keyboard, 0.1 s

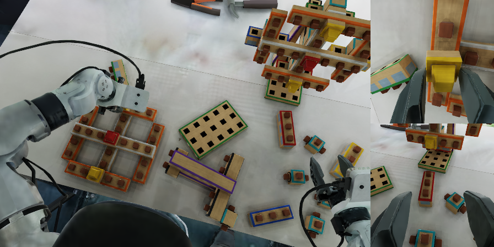R 291 544 141, -6 32 95, 100 1 6, 54. L -163 627 314, 12 97 22, -24 24 -94, 30. Camera 687, 0 92 38, 100 0 0

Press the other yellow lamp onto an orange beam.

L> d1 k2 j3 x30
